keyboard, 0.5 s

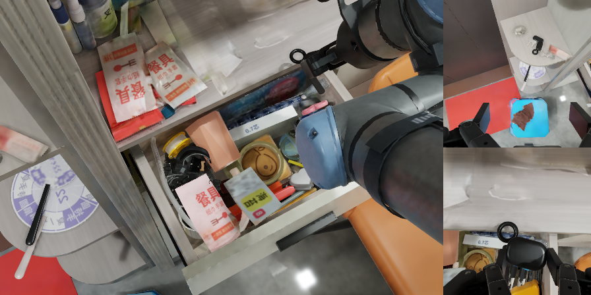R 162 626 422, -22 91 35, 85 0 52, 49. L -409 247 10, -11 86 49, 98 2 17, 88. Camera 891, 0 92 40, 100 0 0

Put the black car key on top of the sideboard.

R> d17 f10 w106 k2 j2 x40
